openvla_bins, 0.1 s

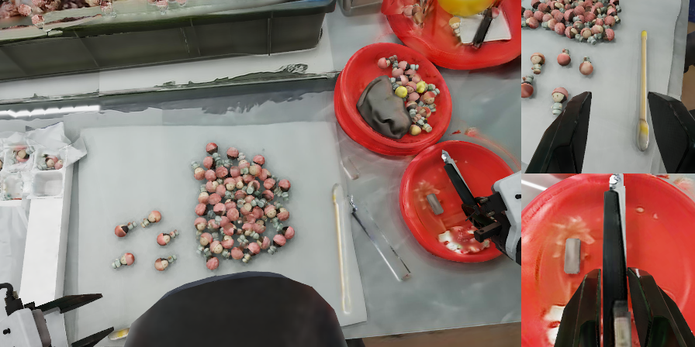R 312 47 648, -26 -37 89, 93 -36 12, 17. L -207 183 573, 82 -22 52, 41 87 -28, 40. Camera 675, 0 -30 -95

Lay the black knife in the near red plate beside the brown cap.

128 128 130 128 128 128 0 128 128 128 128 128 128 126
